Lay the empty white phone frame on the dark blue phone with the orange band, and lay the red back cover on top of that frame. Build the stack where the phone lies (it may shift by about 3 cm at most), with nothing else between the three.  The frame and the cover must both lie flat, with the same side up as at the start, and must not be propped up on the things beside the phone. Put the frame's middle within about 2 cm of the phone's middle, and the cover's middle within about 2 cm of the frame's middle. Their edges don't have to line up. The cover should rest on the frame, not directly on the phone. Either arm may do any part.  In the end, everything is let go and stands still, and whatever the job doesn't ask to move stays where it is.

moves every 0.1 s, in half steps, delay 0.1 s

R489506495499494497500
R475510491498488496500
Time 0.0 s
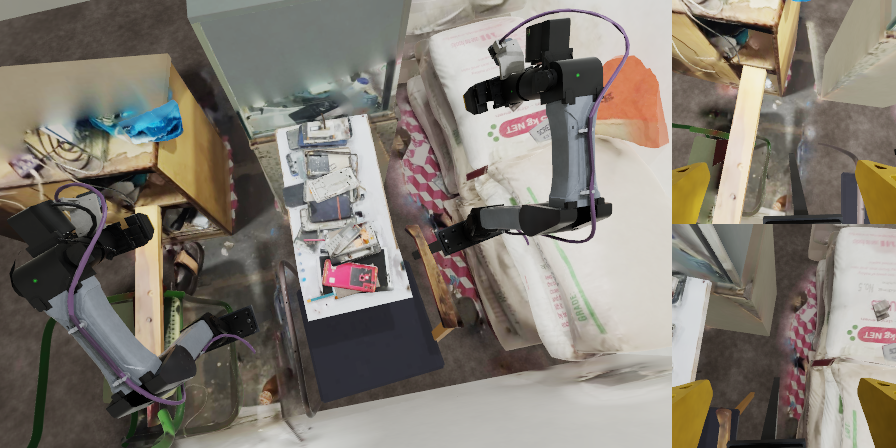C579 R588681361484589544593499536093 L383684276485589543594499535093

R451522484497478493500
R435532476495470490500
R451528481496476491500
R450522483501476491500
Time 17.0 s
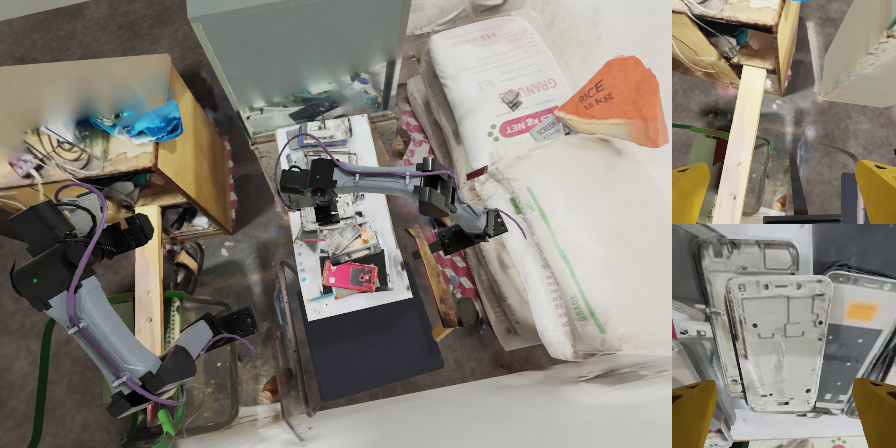C579 R492739306501600501483499599089 L383684276485589543594499535093

R519454436494506494500
R521472421494510494500
R515476404495512497500
R511478403494514501500
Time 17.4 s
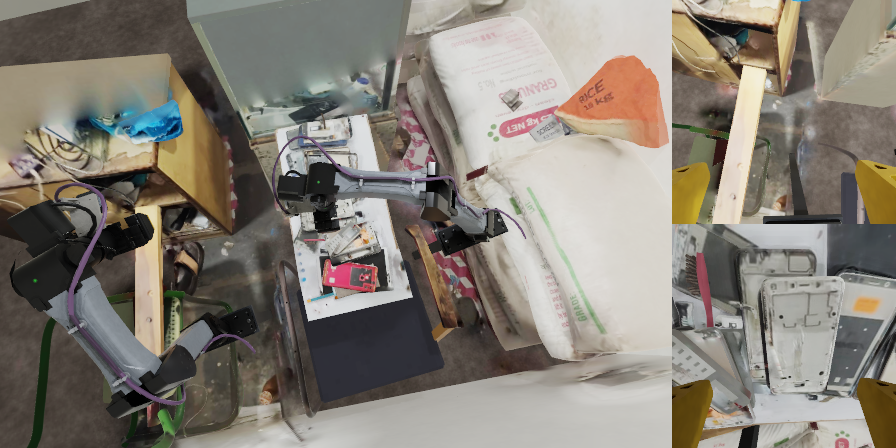C579 R492733301502600501485499599093 L383684276485589543594499535093

R512484406494518501500
R511492408496520500500
R506496407496520502500
R504496406496520502500
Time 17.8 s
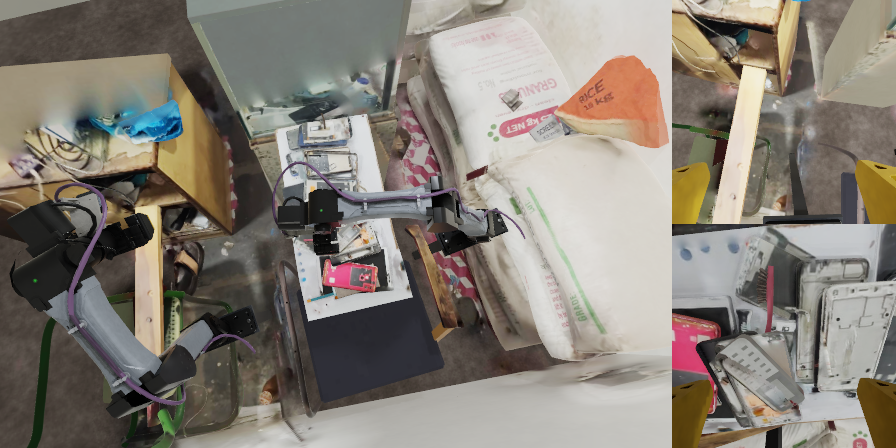C579 R493731284500600501490499599093 L383684276485589543594499535093

R501496408497520505500
R498494409497522505500
R492494410497522508500
R486492409497522508500
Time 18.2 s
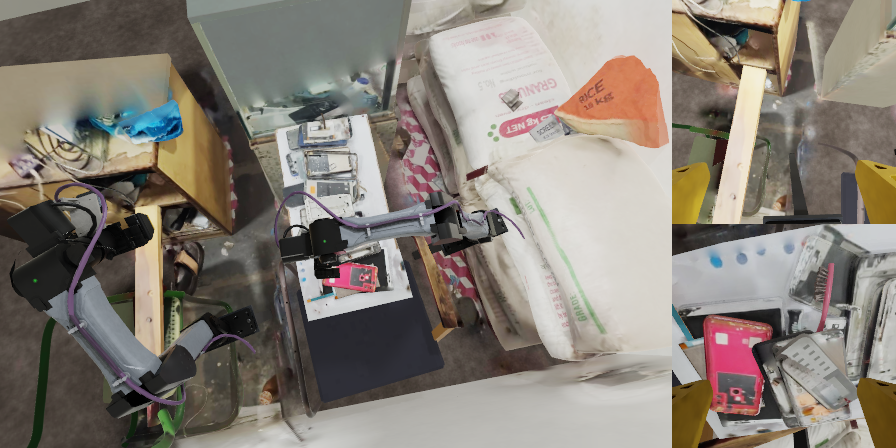C579 R494730269499600501496499600093 L383684276485589543594499535093

R486498409497520508500
R488510417500520504500
R495532429502520497500
R497544441505518492500
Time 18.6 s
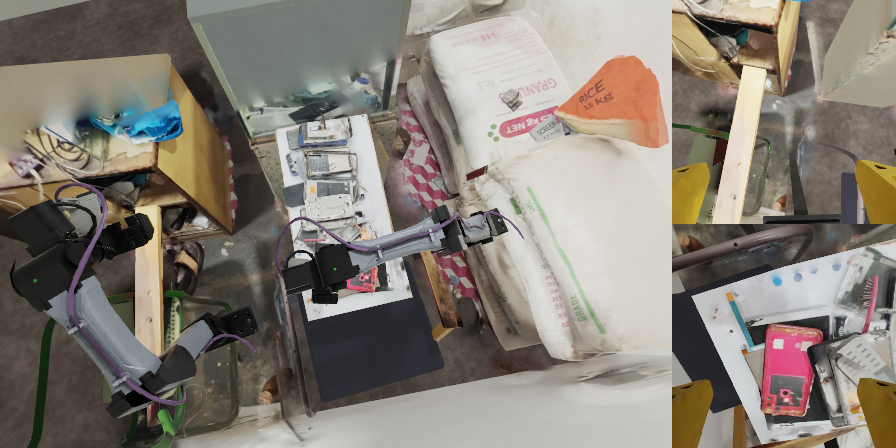C579 R492724253489599498503503600093 L383684276485589543594499535093

R497544456507516493500
R501540472508514491500
R503542483507512493500
R501548491507510493500
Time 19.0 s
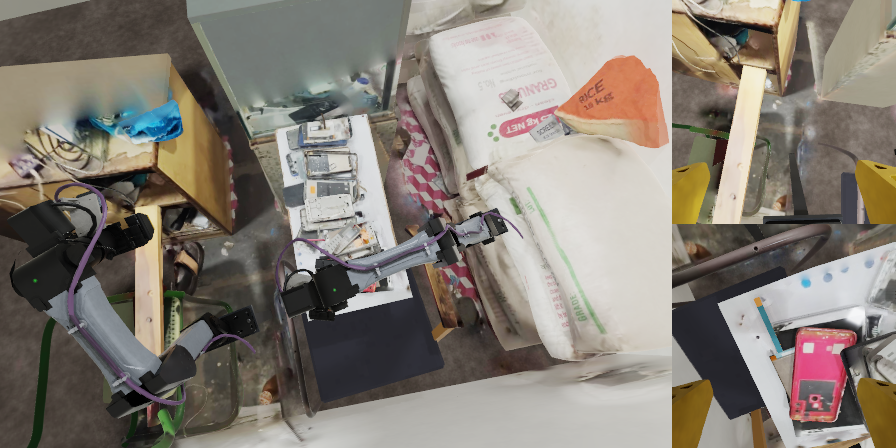C579 R491726245489599498508503600093 L383684276485589543594499535093

R500552496507510493500
R500558496507508493500
R500560493509506494500
R497560493508504495500
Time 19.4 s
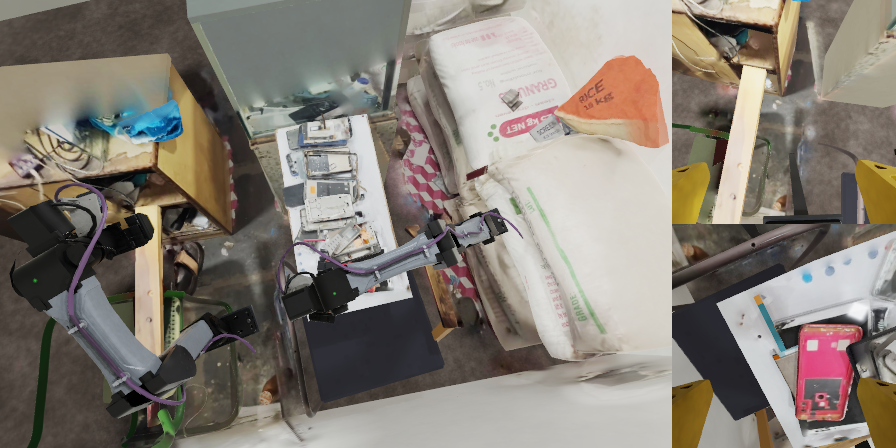C579 R492728244490600499512502599093 L383684276485589543594499535093

R496556495507504497500
R497554498505504496500
R493542500504504498500
R491532499
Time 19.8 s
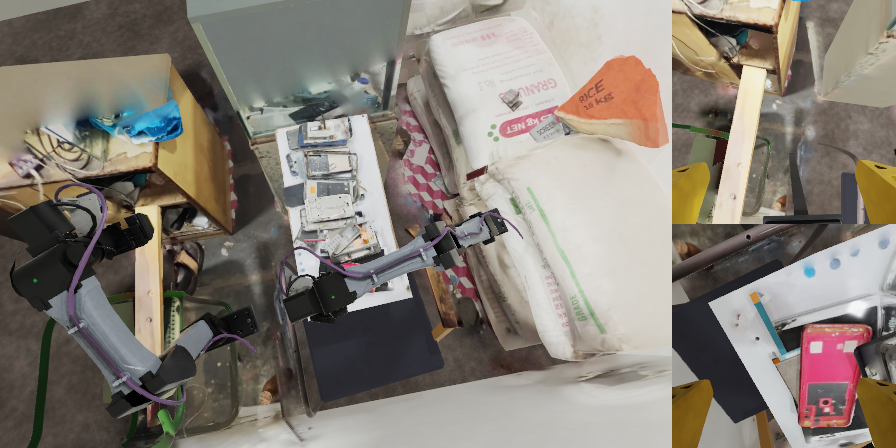C579 R493732243491600500514501599093 L383684276485589543594499535093

R493528500
R496528502
R497528501507502497500
R499528502505502496500
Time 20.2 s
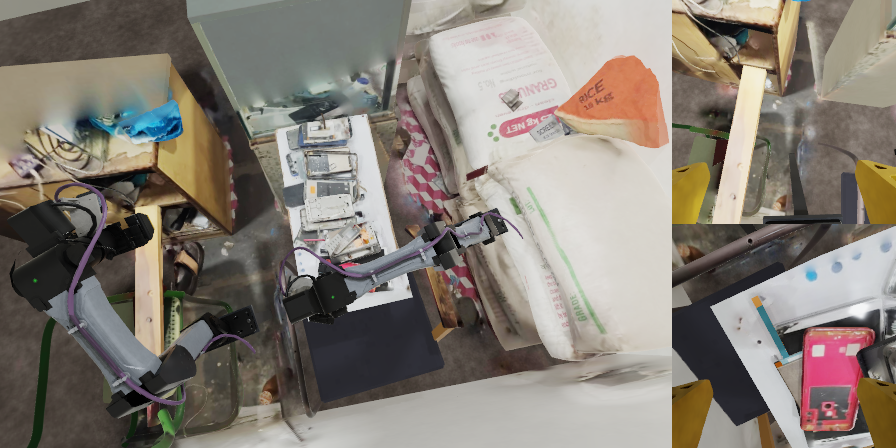C579 R492733243490600500514502599093 L383684276485589543594499535093

R497528501505500496500
R497528501505500496500
R497528501505500496500
R497528501505500496500
R497528501505500496500
R497528501
R497526501
R497524501
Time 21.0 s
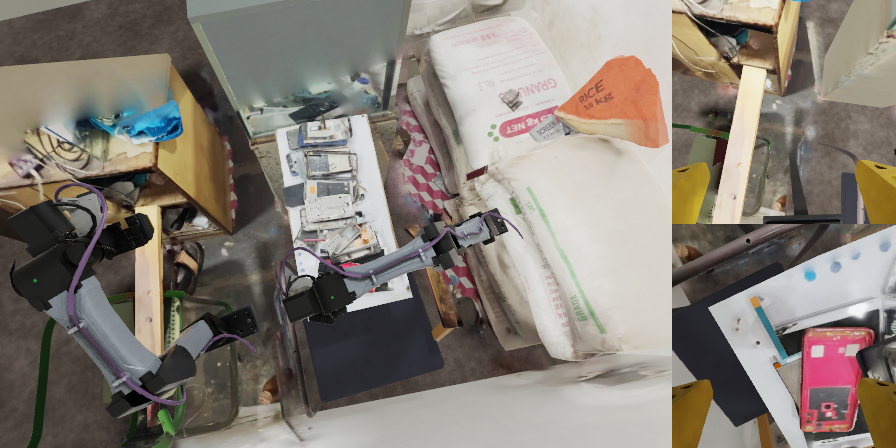C579 R492734243491600501514501599093 L383684276485589543594499535093

R498514499
R497504498
hold
hold
hold
R497502498
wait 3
